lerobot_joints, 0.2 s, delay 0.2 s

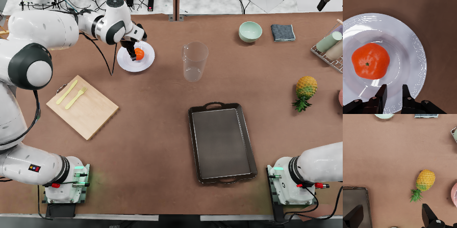R joints 4 -1 -8 -90 1 83 -7, 520 -545 477, -10 1 -99, 8 -100 -2, 89. L joints -16 33 -11 -100 9 134 34, 606 244 98, 1 -1 -100, -91 -42 -1, 27. Camera -89 14 1026, 36 2 -93, 0 -100 -2
{"right_j1.pos": 4.5, "right_j2.pos": -0.7, "right_j3.pos": -7.8, "right_j4.pos": -89.6, "right_j5.pos": 1.3, "right_j6.pos": 83.1, "right_j7.pos": -6.9, "right_grip.pos": 100, "left_j1.pos": -15.9, "left_j2.pos": 33.5, "left_j3.pos": -11.0, "left_j4.pos": -100.4, "left_j5.pos": 8.8, "left_j6.pos": 134.2, "left_j7.pos": 34.0, "left_grip.pos": 30}

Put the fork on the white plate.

{"right_j1.pos": 4.5, "right_j2.pos": -0.7, "right_j3.pos": -7.8, "right_j4.pos": -89.6, "right_j5.pos": 1.3, "right_j6.pos": 83.1, "right_j7.pos": -6.9, "right_grip.pos": 100, "left_j1.pos": -12.3, "left_j2.pos": 21.0, "left_j3.pos": -10.7, "left_j4.pos": -116.6, "left_j5.pos": 6.2, "left_j6.pos": 137.2, "left_j7.pos": 32.0, "left_grip.pos": 50}
